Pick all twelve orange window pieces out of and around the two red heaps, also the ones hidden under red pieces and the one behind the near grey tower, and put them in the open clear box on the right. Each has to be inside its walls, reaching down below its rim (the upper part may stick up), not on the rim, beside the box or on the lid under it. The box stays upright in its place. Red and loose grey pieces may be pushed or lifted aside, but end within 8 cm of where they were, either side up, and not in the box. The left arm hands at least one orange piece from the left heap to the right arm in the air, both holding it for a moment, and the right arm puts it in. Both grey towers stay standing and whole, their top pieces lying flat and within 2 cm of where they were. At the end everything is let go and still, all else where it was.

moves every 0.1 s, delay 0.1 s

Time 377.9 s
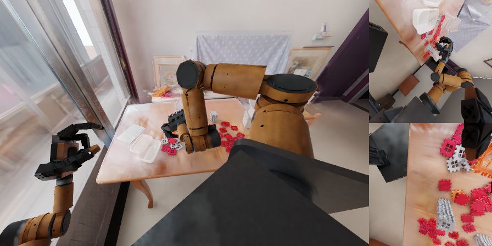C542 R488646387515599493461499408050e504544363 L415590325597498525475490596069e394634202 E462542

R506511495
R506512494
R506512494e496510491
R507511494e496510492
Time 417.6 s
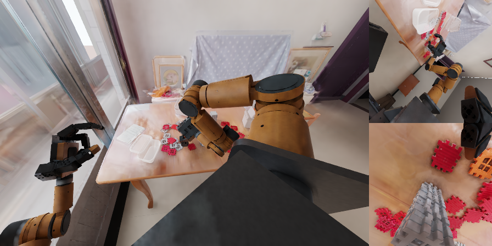C542 R502667394513599511501511401069e506575363 L415590325597498525475490596069e394634202 E462542

R500504500
R500503500
R500502500500500500494e498502494
R500502500500500500494e498501493
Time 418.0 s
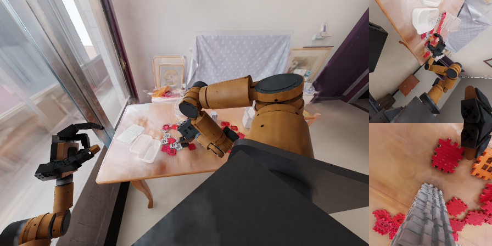C542 R502668394513599511501511401063e506576362 L415590325597498525475490596069e394634202 E462542

hold
hold
R500501500500500500494
R500501500500500500494
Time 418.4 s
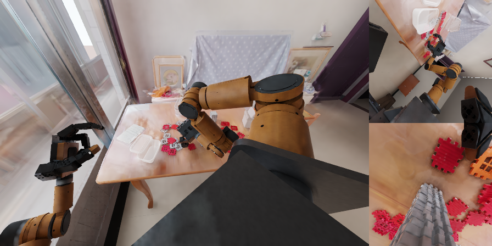C542 R502669394512599511501511401058e506576361 L415590325597498525475490596069e394634202 E462542

hold
hold
hold
hold
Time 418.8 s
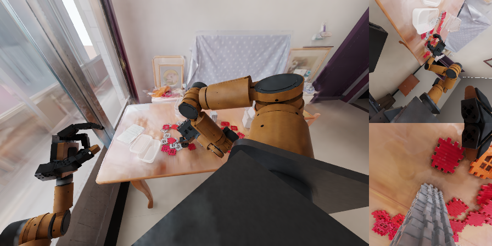C542 R502669394512599511501511401056e506576361 L415590325597498525475490596069e394634202 E462542

hold
R500498500
R500496500
R500492500
R500488500
R499486500
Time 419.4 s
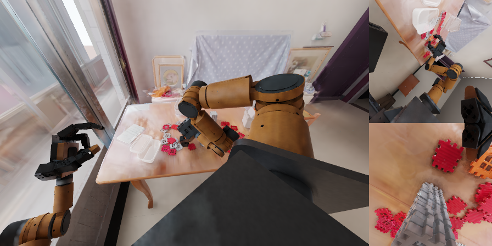C542 R502665394513599511501511401056e505574361 L415590325597498525475490596069e394634202 E462542

R499489500
R496495499
R492499498
R488500497500501500500
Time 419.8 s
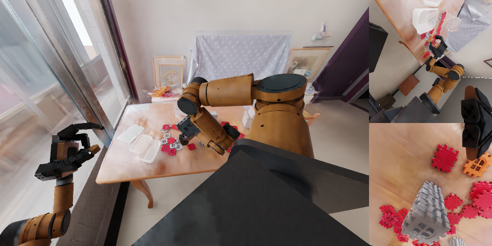C542 R501663394513599511501511401055e504570361 L415590325597498525475490596069e394634202 E462542

R487500496500502501500
R488500496
R488500496500501500500
R487500496500502500500
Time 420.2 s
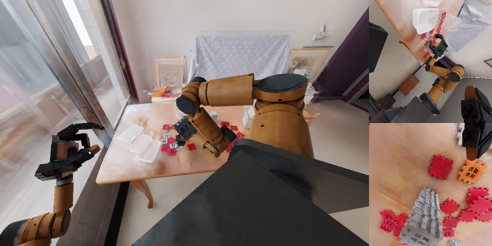C542 R496663392513599511499511401056e503568359 L415590325597498525475490596069e394634202 E462542

R487500496
R490500497
R491500497500501500500e501498506
R491500497e501499507
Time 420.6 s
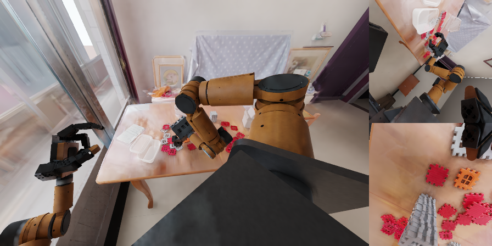C542 R491663391513598511497511401056e503566358 L415590325597498525475490596069e394634202 E462542

R492500498500502501500
R492500498
R494500497
R495500498
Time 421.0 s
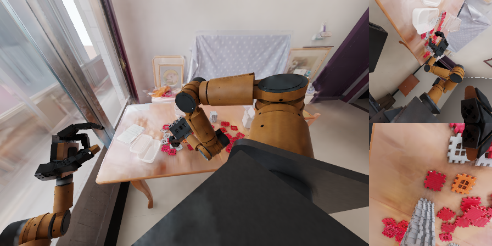C542 R488663390513599511495511401056e503566359 L415590325597498525475490596069e394634202 E462542

R494500498e502500506
R494500498499501500500e502500507
R497501500
R498502500
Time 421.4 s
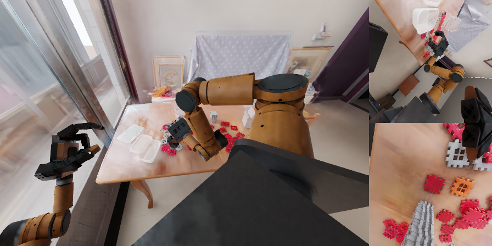C542 R486663389513599510494510401056e503566360 L415590325597498525475490596069e394634202 E462542

R499503500
R500503500
R500501500500500500514
R500500500500500500514
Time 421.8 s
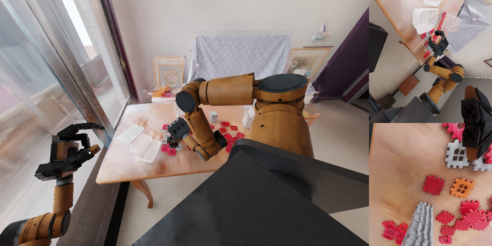C542 R486664389513599510494510401065e503566360 L415590325597498525475490596069e394634202 E462542

hold
hold
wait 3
R501500500497500502500
R502499500494501504500
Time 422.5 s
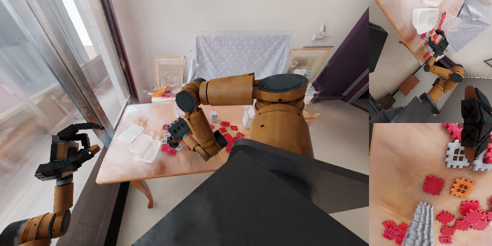C542 R486664389511599507494508400069e504565361 L415590325597498525475490596069e394634202 E462542

R503498501494501504500
R503499501494500504500e505496515
R502499501496500503500e505497513
R502499501496501502500
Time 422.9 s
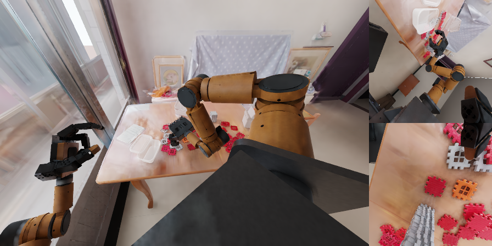C542 R487663389506600499493500400069e505563366 L415590325597498525475490596069e394634202 E462542

R502499500494501503500
R503499501494501504500
R503499502495501503500
R503499501495500503500
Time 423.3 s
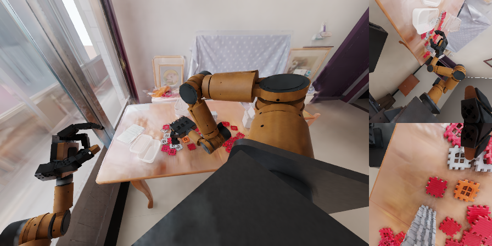C542 R488663389501600490492490401069e507561370 L415590325597498525475490596069e394634202 E462542

R502499501496500503500
R501499501
R500497501
R500498500
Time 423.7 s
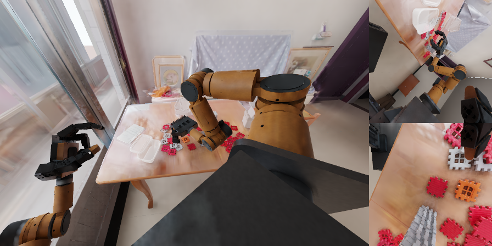C542 R488662389498599487493487401069e508560372 L415590325597498525475490596069e394634202 E462542

hold
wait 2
R502497502502500499500
R504493504505499498500
R507494507507498498500
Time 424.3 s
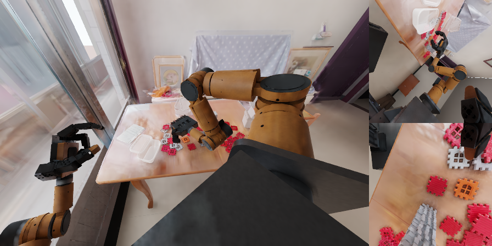C542 R489660390499600491493491401069e508560371 L415590325597498525475490596069e394634202 E462542

R509497509508497497500
R508499507507498497500
R508500507508498498500
R510500508509497497500
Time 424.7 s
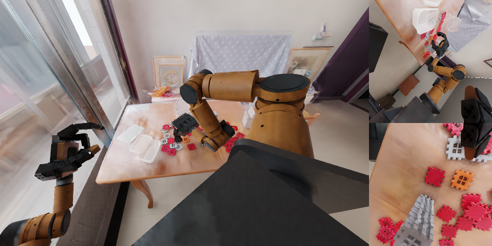C542 R492659394503600503496503400069e507564369 L415590325597498525475490596069e394634202 E462542

R511500509509497497500
R506500506506499498500e495507485
R506501505506499498500e494507482
R507499507509497497500
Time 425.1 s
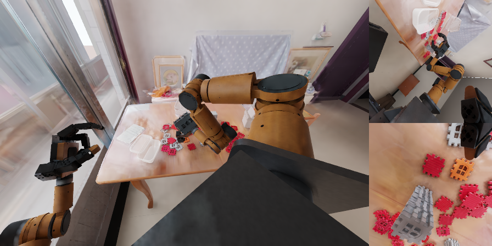C542 R496658397507599515499515401069e506569365 L415590325597498525475490596069e394634202 E462542

R510500509509497497500
R507501506505498498500
R507504505506498498500e498512486
R508505508508498498500e498519482
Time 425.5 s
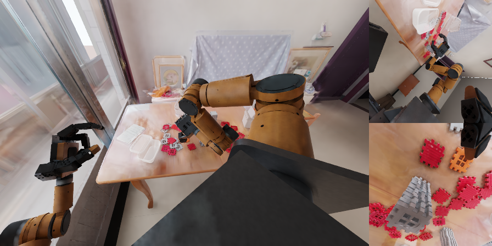C542 R500659401510596526503526403069e506575362 L415590325597498525475490596069e394634202 E462542

R507505506507498497500
R504509503504499498500
R502513501
R501512500
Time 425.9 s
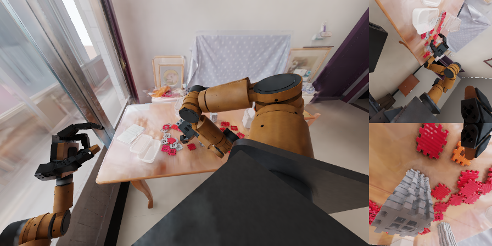C542 R501662402512594532506532405069e506581358 L415590325597498525475490596069e394634202 E462542

R501509500e500509491
R500507500e500507491
R499505499
R500505500
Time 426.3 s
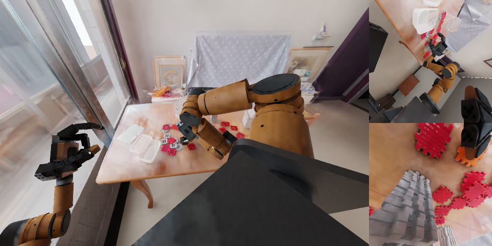C542 R501665402512594532506532405069e506583356 L415590325597498525475490596069e394634202 E462542

R497503502
R495501503
R491500504
R488500505
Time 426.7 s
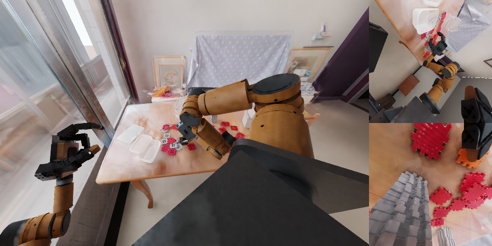C542 R499666403512594532506532405069e506583356 L415590325597498525475490596069e394634202 E462542

R488500504
R489500504
R491500503
R494499502
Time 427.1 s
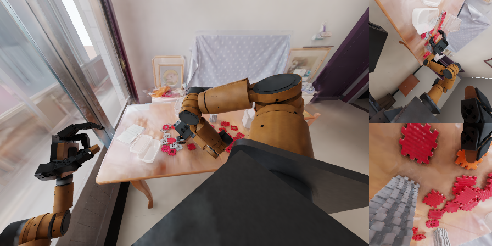C542 R495666405512594532506532405069e505580356 L415590325597498525475490596069e394634202 E462542

R497494500
R499488499e500490509
R500488499499500501500e500490510
R502494496496500502500
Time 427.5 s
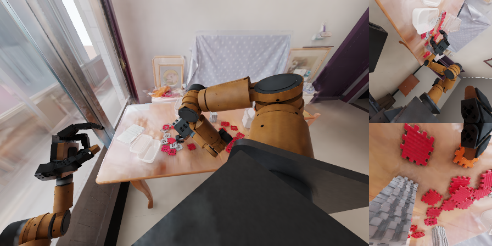C542 R494662405511594532506531405069e505577358 L415590325597498525475490596069e394634202 E462542

R502499492494500503500
R502500493494501503500
R501500494495501502500
R501499495497500502500
